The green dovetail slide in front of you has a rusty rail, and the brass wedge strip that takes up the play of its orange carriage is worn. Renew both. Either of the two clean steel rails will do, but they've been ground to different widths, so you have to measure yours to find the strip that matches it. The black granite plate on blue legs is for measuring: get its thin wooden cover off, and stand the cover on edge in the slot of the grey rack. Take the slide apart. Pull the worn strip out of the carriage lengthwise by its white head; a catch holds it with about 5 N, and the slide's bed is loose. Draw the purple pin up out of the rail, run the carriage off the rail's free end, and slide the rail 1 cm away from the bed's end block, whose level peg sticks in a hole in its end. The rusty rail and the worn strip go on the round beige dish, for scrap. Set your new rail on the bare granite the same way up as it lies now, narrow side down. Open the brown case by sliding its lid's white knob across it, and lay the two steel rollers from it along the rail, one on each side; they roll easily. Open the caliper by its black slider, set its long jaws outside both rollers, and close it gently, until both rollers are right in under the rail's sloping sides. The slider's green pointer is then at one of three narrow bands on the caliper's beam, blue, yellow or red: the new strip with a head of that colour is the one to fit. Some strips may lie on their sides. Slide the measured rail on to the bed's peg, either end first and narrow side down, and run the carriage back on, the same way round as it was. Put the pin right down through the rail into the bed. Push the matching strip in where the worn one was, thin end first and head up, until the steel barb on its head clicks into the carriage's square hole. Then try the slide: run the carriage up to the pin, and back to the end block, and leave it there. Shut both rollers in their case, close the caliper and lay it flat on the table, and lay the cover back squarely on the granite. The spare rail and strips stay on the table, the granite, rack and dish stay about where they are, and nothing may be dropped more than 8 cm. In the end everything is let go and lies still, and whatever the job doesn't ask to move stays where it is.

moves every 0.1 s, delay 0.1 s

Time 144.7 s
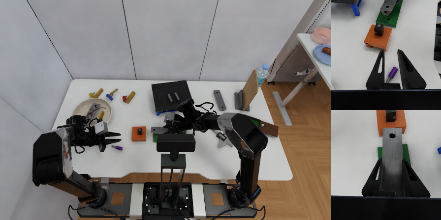C556 R498699349423564504507502600034 L450690338584547527530499405025

R498501506502495503490
R497499505502496503490
R497498504502496503490
R497498504502496503490
R497498505502496503490
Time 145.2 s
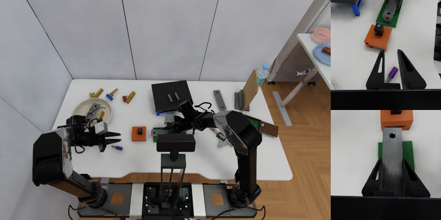C556 R498703350423564498499502600034 L450690338584547527530499405025

R497496505502497503490
R497493504502498503490
R497490503502499503490
R497489503502499504490
R497490503502499504490
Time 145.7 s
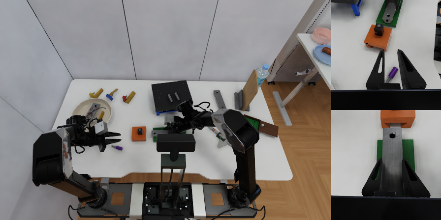C556 R498705350423564495496502600034 L450690338584547527530499405025

R497490503503500503490
R498492503503500502490
R498494502
R499497500
hold
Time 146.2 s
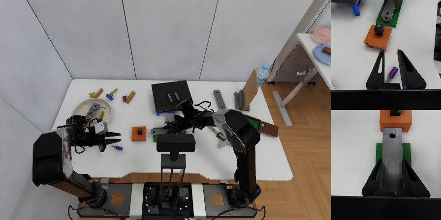C556 R498703351422562496495500600034 L450690338584547527530499405025

hold
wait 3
R501507500
R502514500
R503514499
R503514499
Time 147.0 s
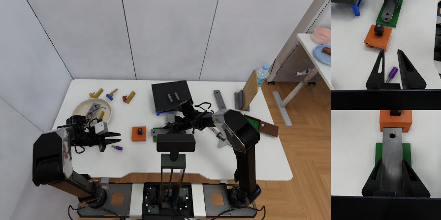C556 R498705351421561497495499600034 L450690338584547527530499405025

R502511500499500499490
R504507501
R508505501
R509503501
R510502501
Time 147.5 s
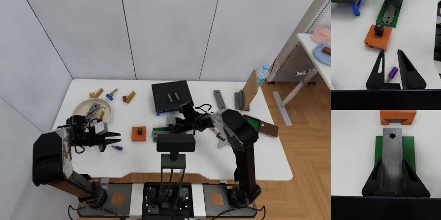C556 R500708351421562496494499600034 L450690338584547527530499405025

R507502500
R507502500
R508502500
R507502500
R504502500
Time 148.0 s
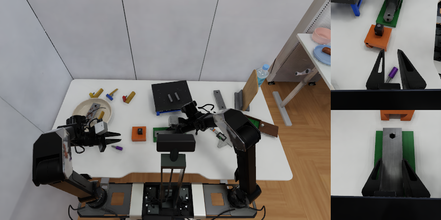C556 R502708351421561496494499600034 L450690338584547527530499405025

R502502500
R502502500
R502502500
R502502500
R502502500
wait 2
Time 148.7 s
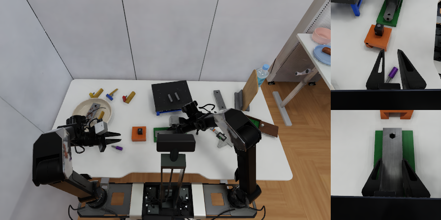C556 R503708351421562496495500600034 L450690338584547527530499405025

hold
R501501500500500499516
R500501500500500499516
R500501500500500500514
R500504498
R501504498
R501503499
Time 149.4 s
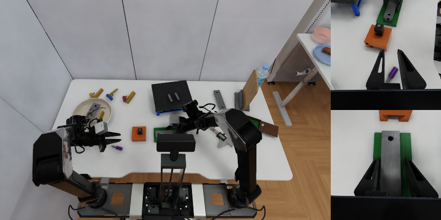C556 R503707351421561497495498600048 L450690338584547527530499405025

R500502499
R499489499
R499476500
R485470501
R471472502502500500500
R471483498
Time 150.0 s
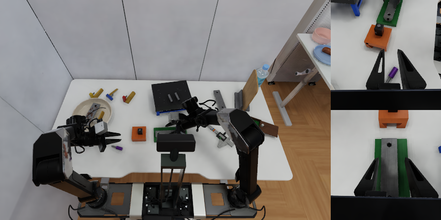C556 R501700352421562497496500600048 L450690338584547527530499405025

R470487497
R468487499499500499500
R465486499
R466488498
R471493498
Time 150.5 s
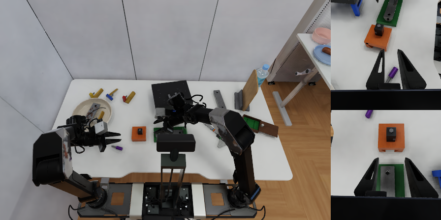C556 R486693352422563497496500600048 L450690338584547527530499405025

R475495498500500499500
R481497498
R484499498
R487503498
R489505498
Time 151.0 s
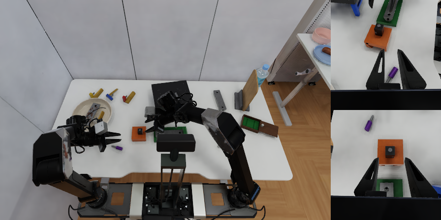C556 R477692352422563497496500600048 L450690338584547527530499405025

R490504498
R491503498
R491503498
R491503498
R492502499
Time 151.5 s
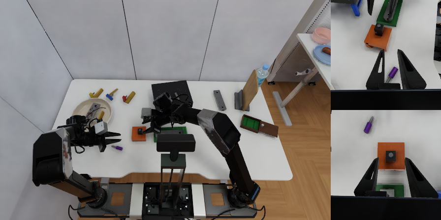C556 R473694352423564497496500600048 L450690338584547527530499405025

R495500499
R497499499
R498499498
R498500498
R499500498
R499500498
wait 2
